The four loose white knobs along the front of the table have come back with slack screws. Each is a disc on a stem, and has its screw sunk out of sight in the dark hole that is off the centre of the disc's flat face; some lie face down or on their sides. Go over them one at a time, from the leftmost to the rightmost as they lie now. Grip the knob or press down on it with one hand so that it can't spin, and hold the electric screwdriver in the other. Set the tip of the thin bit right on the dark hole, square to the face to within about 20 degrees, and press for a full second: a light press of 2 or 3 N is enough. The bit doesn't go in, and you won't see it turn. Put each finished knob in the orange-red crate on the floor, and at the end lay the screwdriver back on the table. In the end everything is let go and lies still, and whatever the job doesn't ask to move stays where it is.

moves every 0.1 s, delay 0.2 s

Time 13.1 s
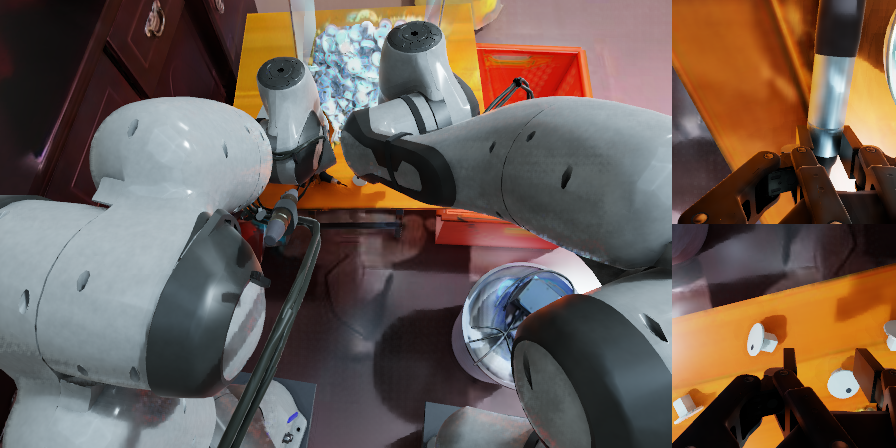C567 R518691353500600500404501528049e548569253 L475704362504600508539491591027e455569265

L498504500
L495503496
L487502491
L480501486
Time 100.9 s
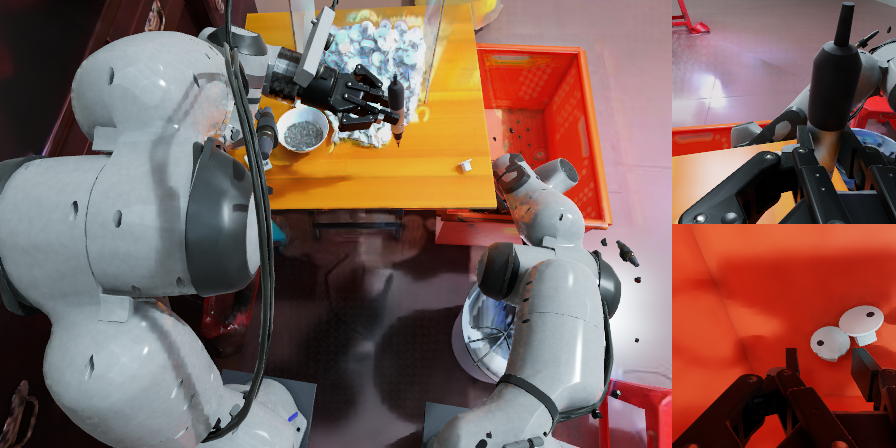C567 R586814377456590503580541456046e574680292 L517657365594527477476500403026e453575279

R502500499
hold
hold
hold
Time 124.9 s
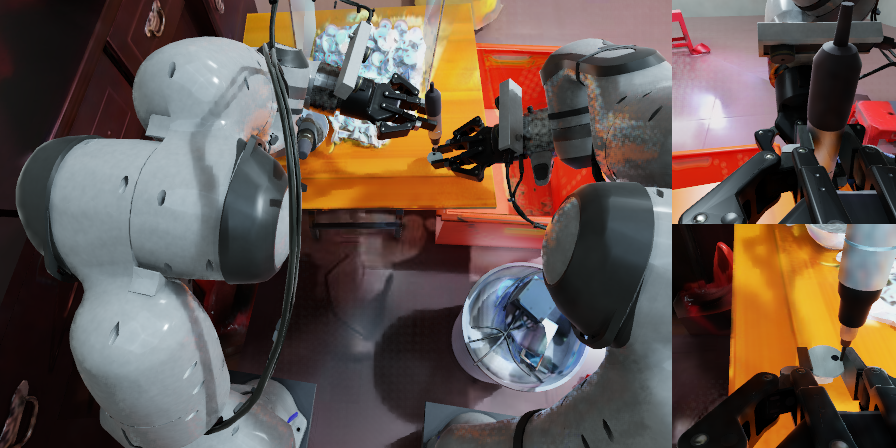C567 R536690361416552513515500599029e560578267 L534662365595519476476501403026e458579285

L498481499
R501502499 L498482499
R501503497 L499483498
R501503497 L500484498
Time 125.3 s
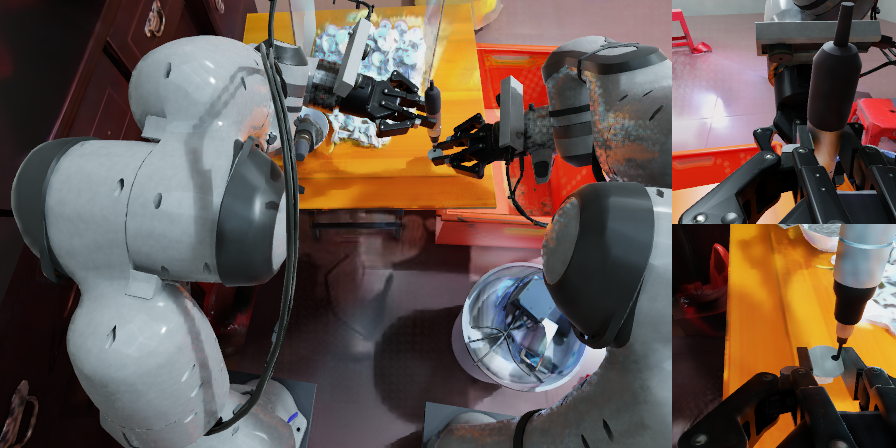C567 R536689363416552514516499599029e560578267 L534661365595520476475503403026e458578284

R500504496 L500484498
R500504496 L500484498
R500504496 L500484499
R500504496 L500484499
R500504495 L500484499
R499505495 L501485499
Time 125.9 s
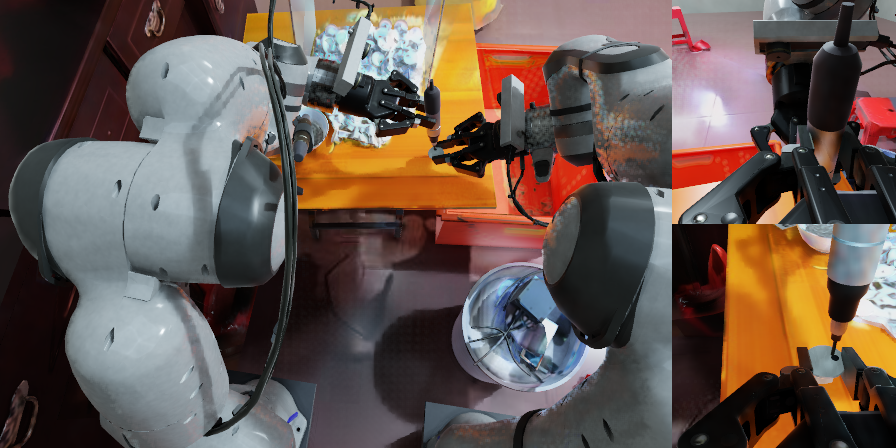C567 R537689363416552515516499599029e560578267 L533661365595521476475502403026e457578284

R499505495 L501485500
R499505495 L501485500
R499505495 L501485500
R499505495 L501485500
R499505495 L501485500
R499505495 L501485500
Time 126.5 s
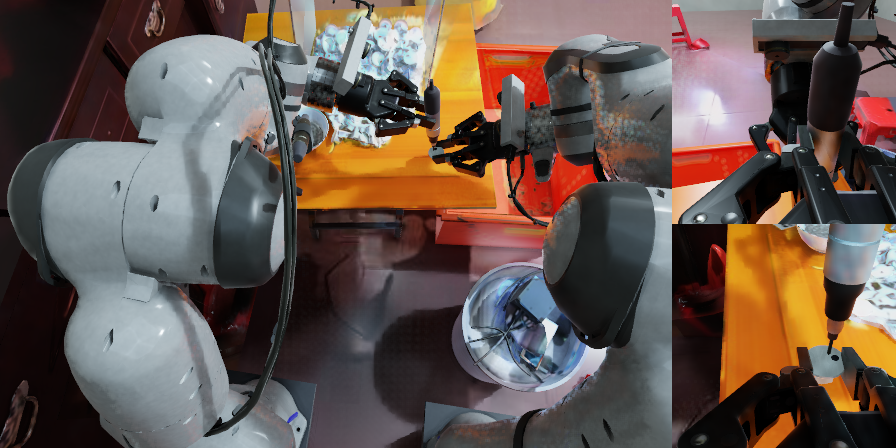C567 R537689363416552515516499599029e560578267 L533661365595521476475501403026e457578283

R499505495 L501486500
R499505495 L501488499
R499505495 L501492499
R500504496 L501496499
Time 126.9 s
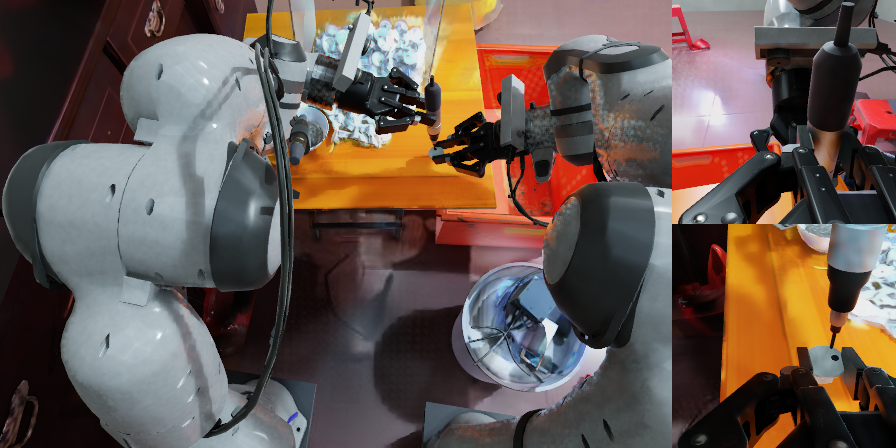C567 R537689363416552515516499599029e560578267 L533658365595520476475501403026e457577283

R500502498 L500499500
R500502499
hold
hold
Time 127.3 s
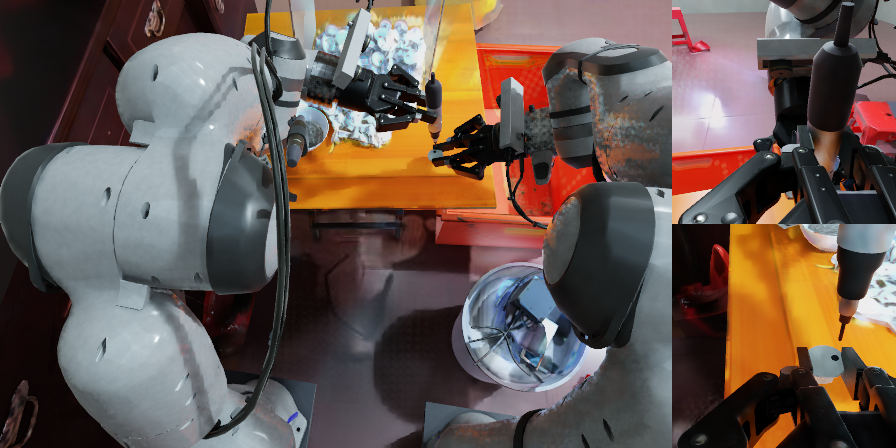C567 R537690362416552514516500599029e560578267 L533657365595520476475501403026e457577282

hold
hold
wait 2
L501502501
L501502501
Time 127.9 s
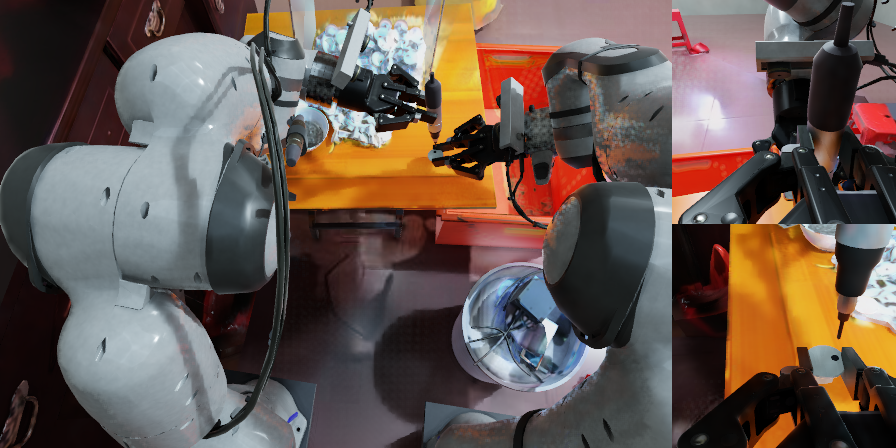C567 R537690362416552514516500599029e560578267 L533657364595519476475501403026e457577282

L501502501
hold
hold
hold
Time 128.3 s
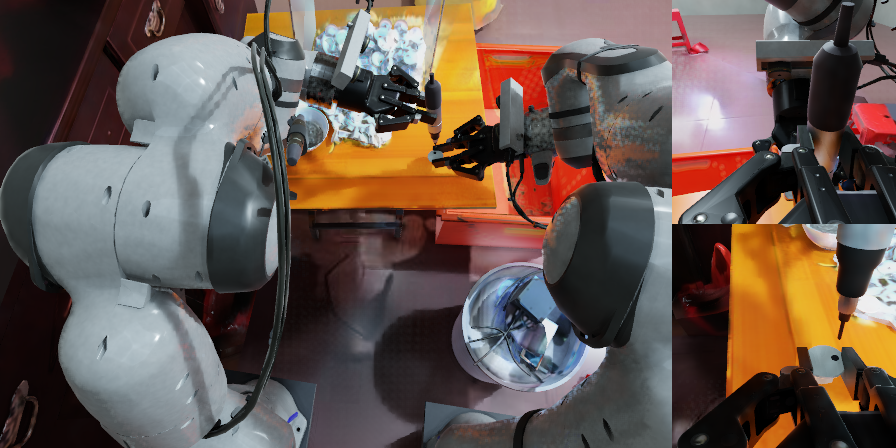C567 R536690362416552514516500599029e560578267 L533657364595519476475500403026e457577282

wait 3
L499502500
L498503499
L498506499
L498509499
L499508499
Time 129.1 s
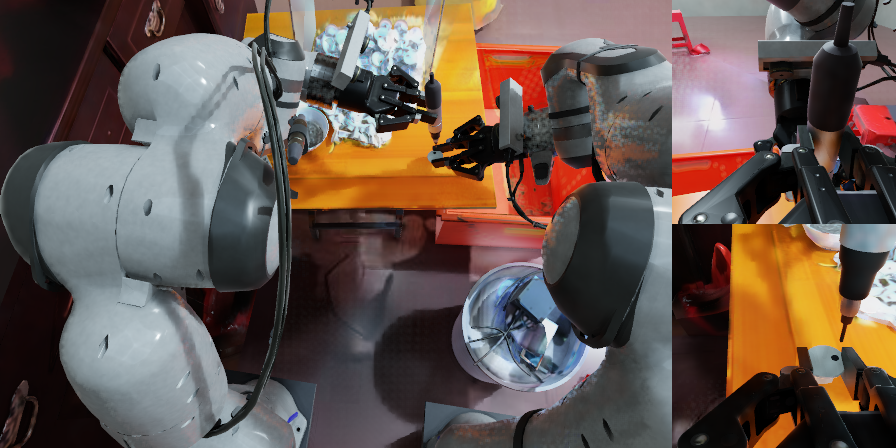C567 R536690362416552513516500599029e560578267 L533658365595519476475500403026e457577283

L499508500
L499507500
L499505500
L500505500
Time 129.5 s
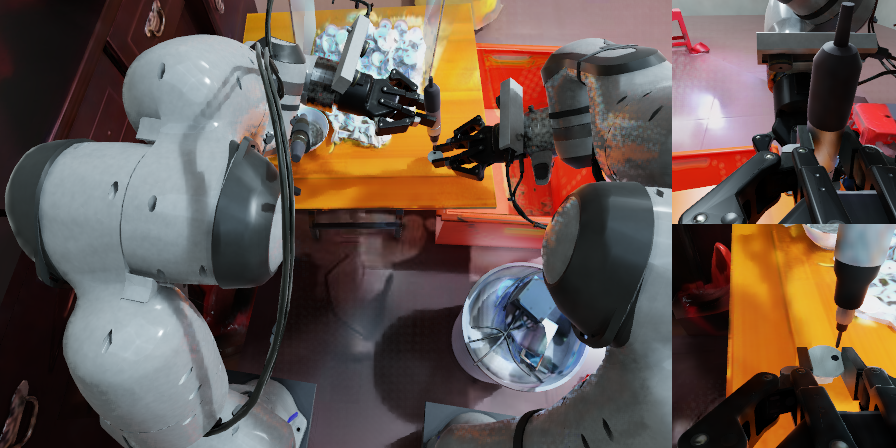C567 R536690362416552513516500599029e560578267 L533660364595519476475500403026e457578284

L500503500
L500502500
hold
hold
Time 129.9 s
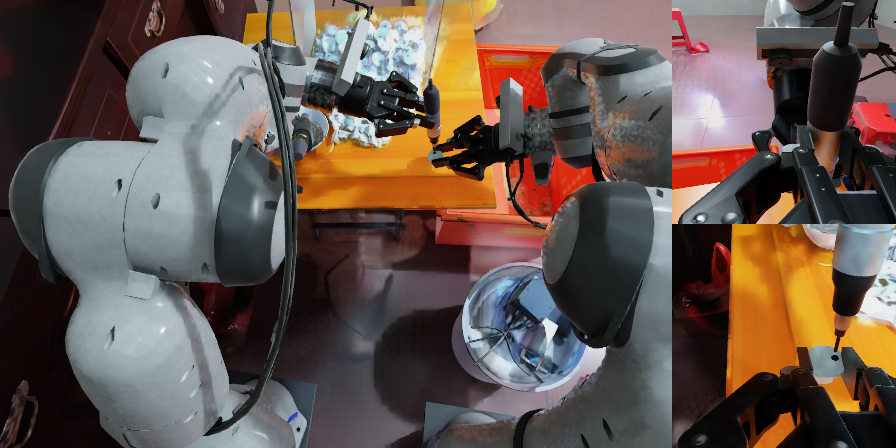C567 R537690362416552514516500599029e560578267 L533661364595519476475500403026e457578284

hold
L500505500
L500509500
L501511500
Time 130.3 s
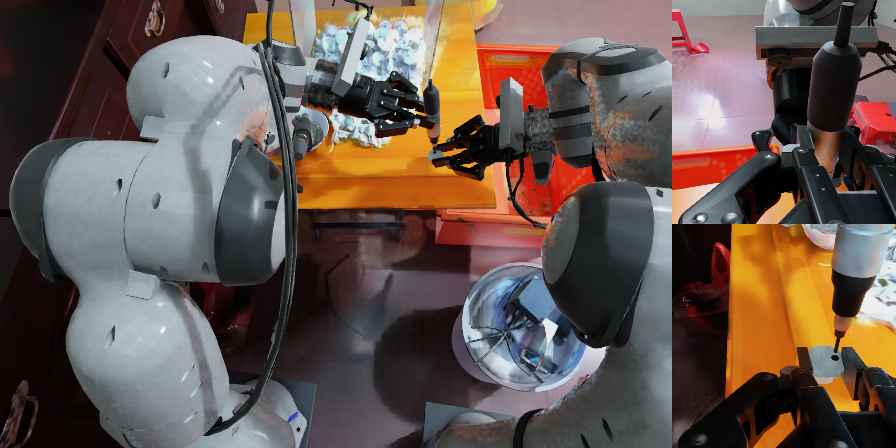C567 R537690362416552514516500599029e560578267 L533661364595519476475501403026e457578284

L501512500
L501510500
R500498500 L501509500
R499496500 L501507500
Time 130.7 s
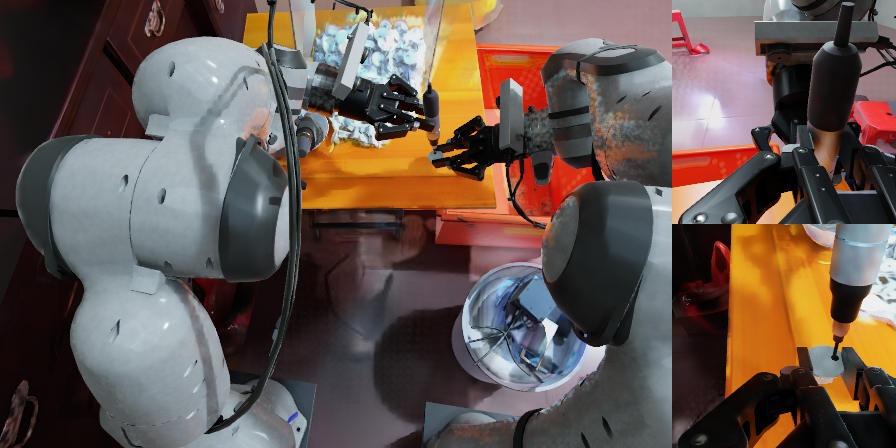C567 R537691362416552513516500599029e560578267 L533663364595518476475501403026e458579285

R499496500 L500507500
R499496500 L500507500
R499496500 L500507500
R499496500 L500507500
R499496500 L500507500
R499496500 L500506500
R499496500 L500506500
R499495500 L500506500
R499495500 L500506500
R499495500 L500506500
R499495500 L500506500
R499495500 L500506500
R499498500 L500503500
R499501500 L500501500
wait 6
L497489501
L495476501
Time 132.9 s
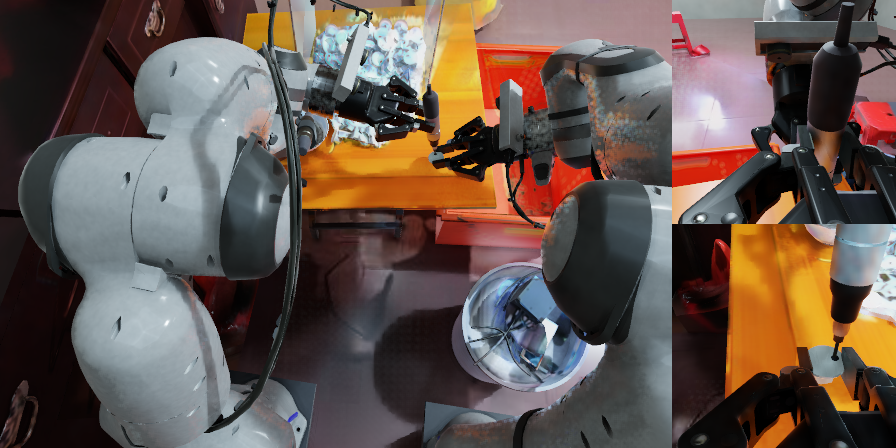C567 R537691362416553513516500599029e560578268 L533664364595518476475501403026e458579285

L488461501505501502490
L481446501509503502490
R503503499 L472450499518506502490
R507505498 L466460497527509502490
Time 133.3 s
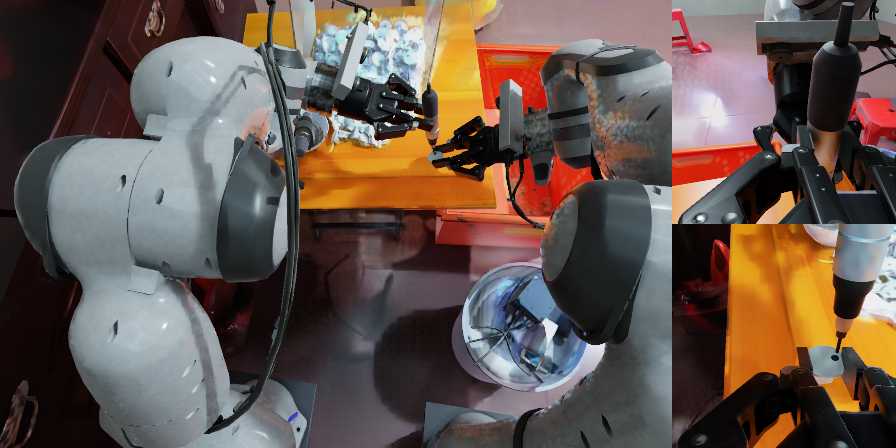C567 R537691362416552514516499599029e560578268 L532661365595521476475504403026e457578284

R519508498497503497490 L463475494533511502490
R530510498495505493490 L463485494536513502490
R544509499491511485490 L464490493537513502490
R552507500486517477490 L465492492537513502490
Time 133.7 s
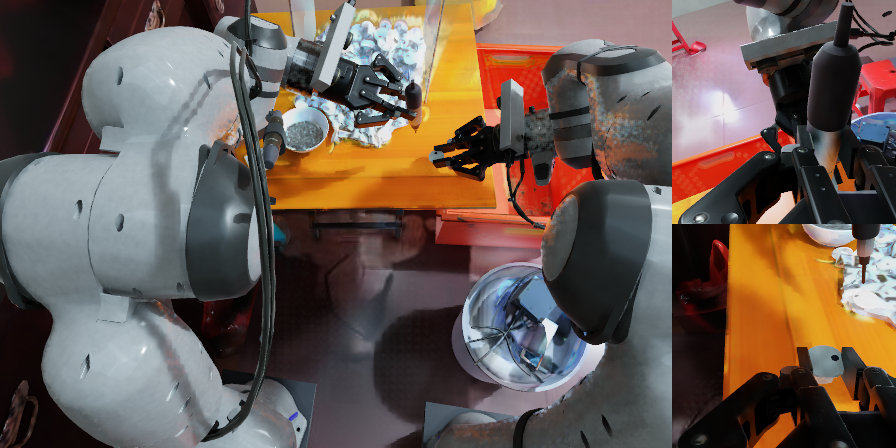C567 R541692362417554515518500598029e560578267 L520657366591534475463535414026e453574278

R556502501483521471490 L465491490537514502490
R554496500482523467490 L465490488537515502490
R552495498482524466490 L464490486535517501490
R552495497482525466490 L464491485534519501490
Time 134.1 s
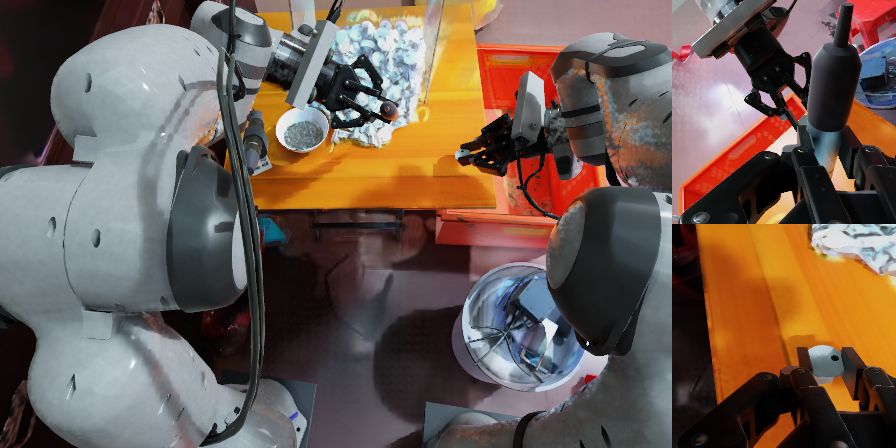C567 R555693364434573519535507594029e559575263 L512660366586546477451559436026e451572275

R553496497482526466490 L464492484533521501490
R556497498483526466490 L464494485533522501490
R556498500484526467490 L465494485532523501490
R557497503485526467490 L465494485532523501490
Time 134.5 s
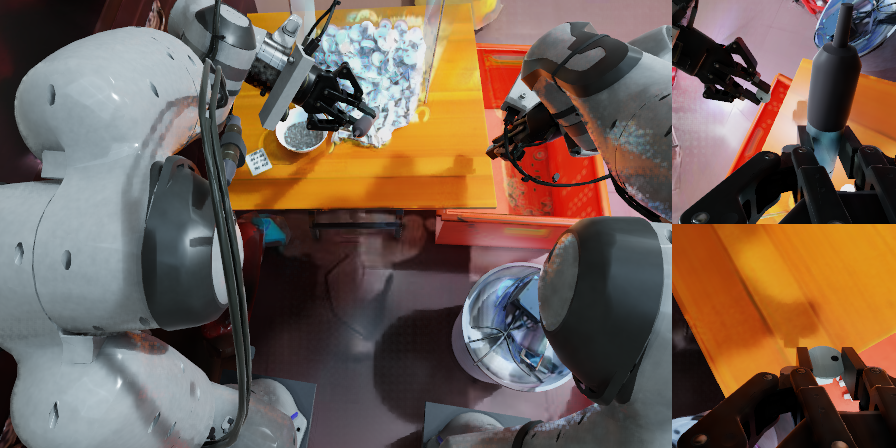C567 R571691365468594514558508581029e555572258 L501663364579557478439574472026e449571272

R556507510487525472490 L465494485532523501490
R555518517490525477490 L465494484532523501490
R552546526495524489490 L465494484531524501490
R551570533499523499490 L465494483531524501490
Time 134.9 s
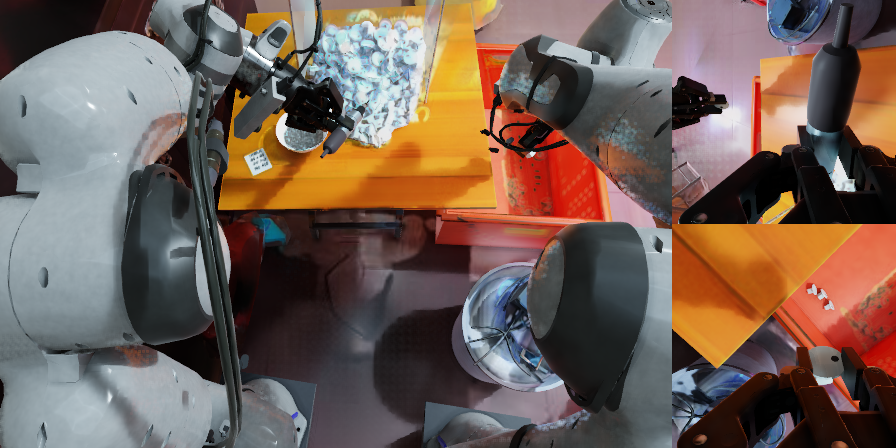C567 R585690364497600504578499563029e554574261 L491666363572567480434574513026e447569268

R550589540503522506490 L466496485529526501490
R550599544506523510490 L466498486527527502490
R547604547507522512490 L466501488525529503490
R543604548508521513490 L467502490524530503490
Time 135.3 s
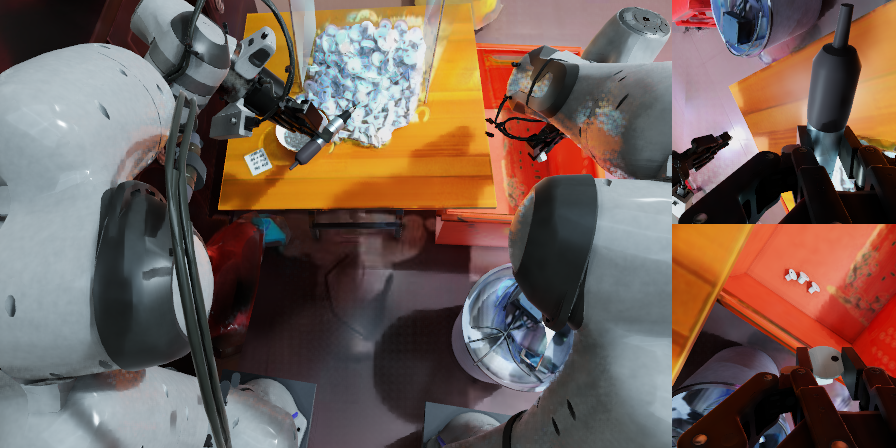C567 R598710371494600505591503542029e558584275 L480670361564575484441562553026e445568264

R533605546506522512490 L467503491523530504490
R525606544505524511490 L467503492523530504490
R514609540501527510490 L467504492523530504490
R506612537499530509490 L466503492523530504490
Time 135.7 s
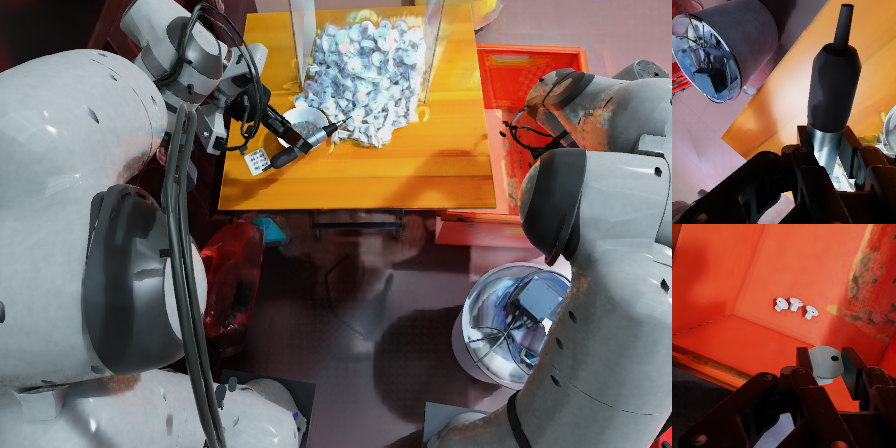C567 R608739379482598512597515520029e568606290 L470675360554583484461541582026e444567263

R502614536497532508490 L466505491522531504490
R500615535496532508490 L467506491522531504490
R496610528495531509490 L469517493521532504490
R491604520495529511490 L470528495520532504490
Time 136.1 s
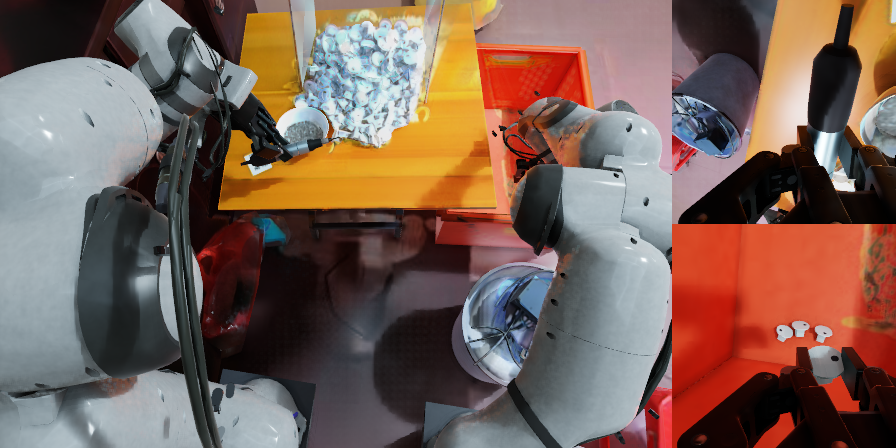C567 R607770386477596514596525490029e574632298 L460681361544589489489518598026e444567263

R477590505493524515490 L475537496516529504490
R466578493492519517490 L478543498513526504490
R461564485492516518490 L485538499508518502490
R459554481493513518490 L491531500504510501490
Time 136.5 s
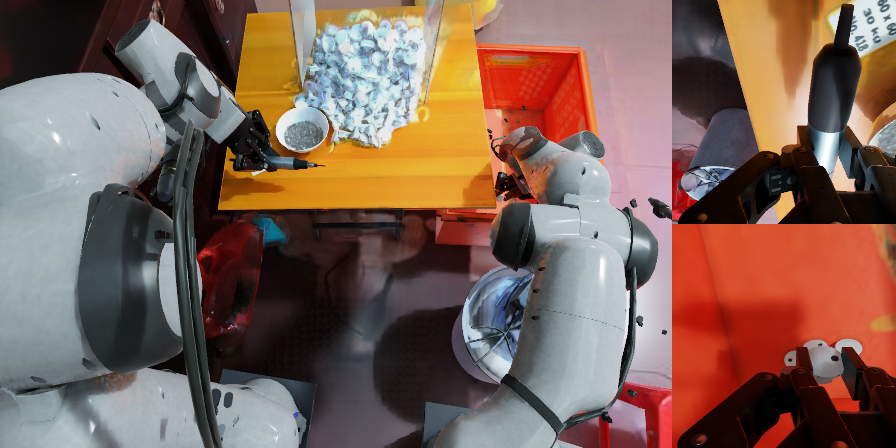C567 R599797385468594511587534464029e575659299 L452693361537593494521498598026e444568265

R467541485495511514490 L497520501501504499490
R476531489496509511490 L501512502
R486520494497506508490 L503504502501499497490
R492513498498505506490 L504499503501498497490
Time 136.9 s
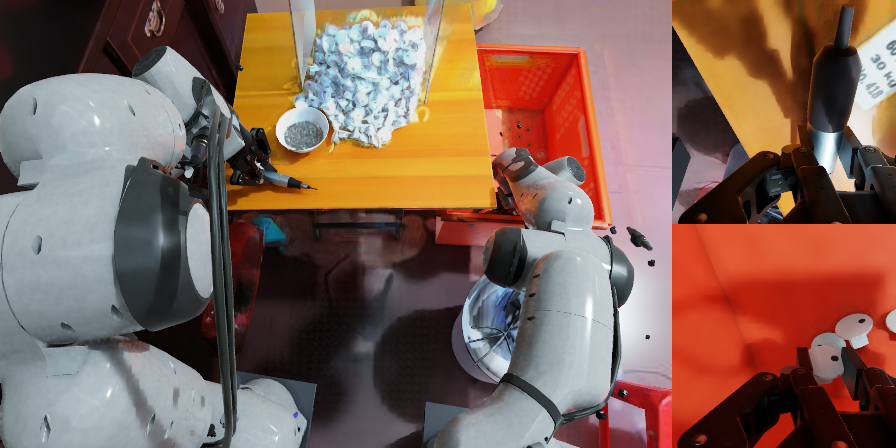C567 R587811379456589508577543453029e575673295 L449704360533594493531496595026e445570271

R497508500499504504490 L503499502500498497490
R499507500500503502490e497514495 L503499501500498497490
R500506499 L503500500499498497490
R501507497 L503500500499497497490
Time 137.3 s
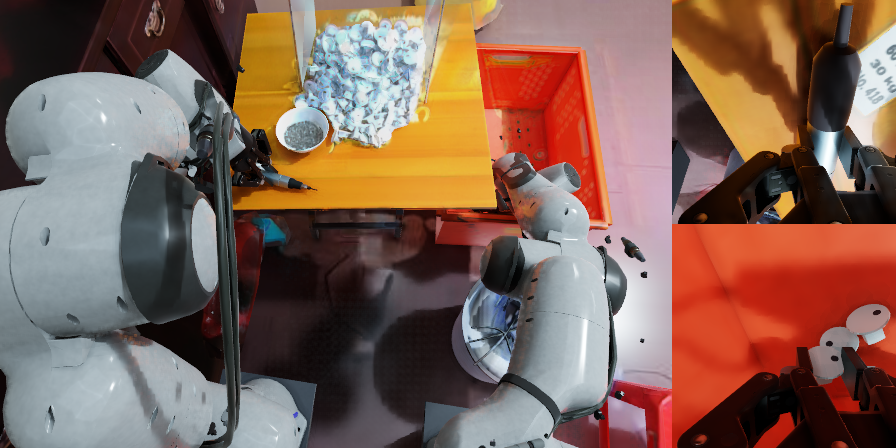C567 R585813379452587509574545450029e575677294 L449704360533594494532495595026e445570272

R502504499 L503500500499497497490
R503502501 L503500500499498498490
R503502501 L503500500499498498490
R503504499 L502500500499498498490
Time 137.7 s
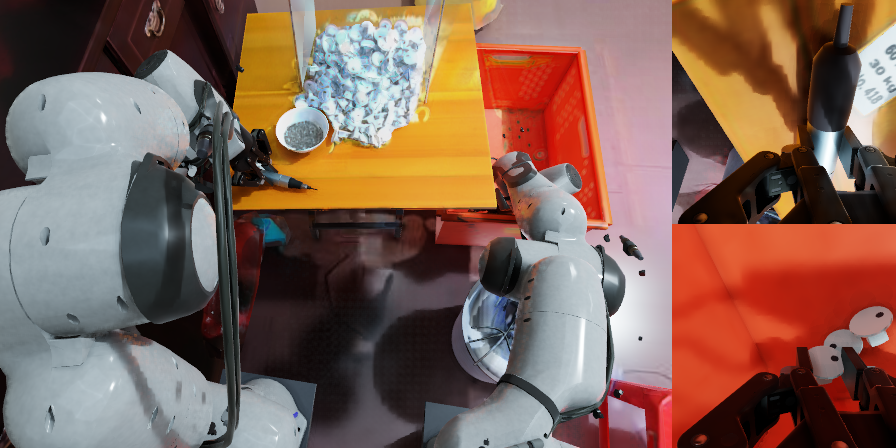C567 R585812380452587510573546449029e575677294 L449704361533594494532495595026e445570272

R502507497 L502500499499498498490
R501508495 L502500499499498498490
R501509494 L502500499499498498490
R501509495 L502500499499498498490
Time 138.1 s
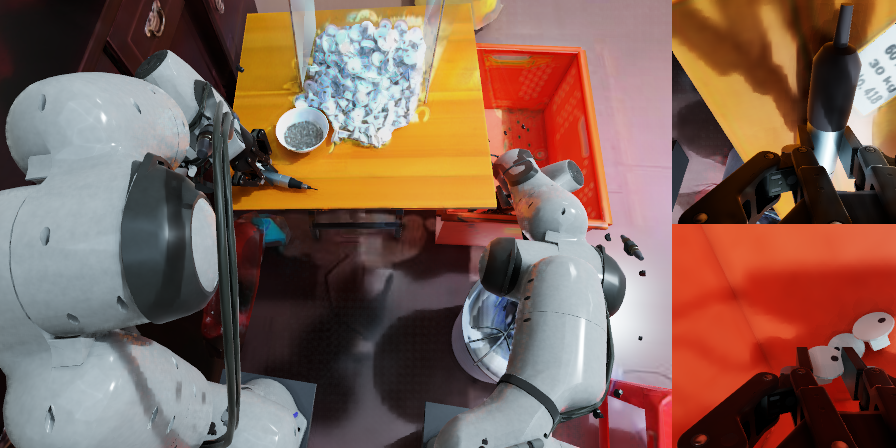C567 R586811381452587510573546449029e575677293 L449704361533594494532495595026e445570272

R501508495 L502500499499498498490
R501508495 L502500499499498498490
R501508495 L502500499
R501508495 L502500499
R501508495 L502500499
